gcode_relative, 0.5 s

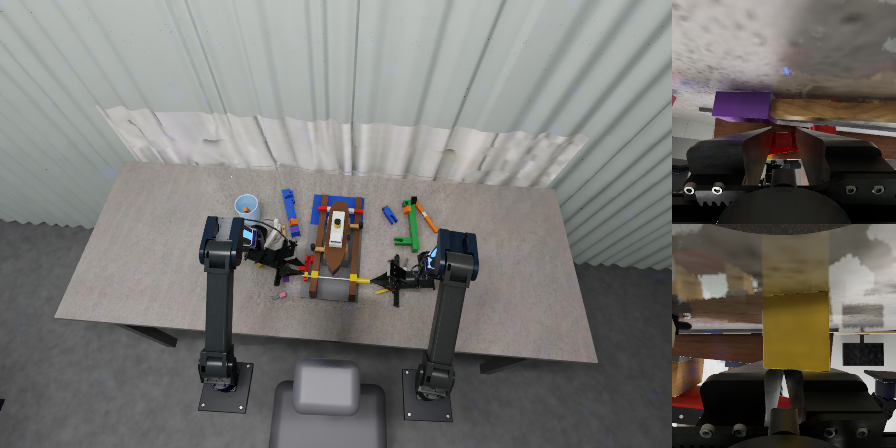R 322 -135 33, 4 94 -35, -100 5 1, 0. L 358 111 20, -10 -84 -53, 99 -5 -11, 24. Camera -82 -27 1173, 47 2 -88, 4 -100 0

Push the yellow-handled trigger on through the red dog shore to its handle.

T2 G91 G1 X0.4 Y-0.1 Z-0.7 A0.0 B0.0 C0.0 S25.1
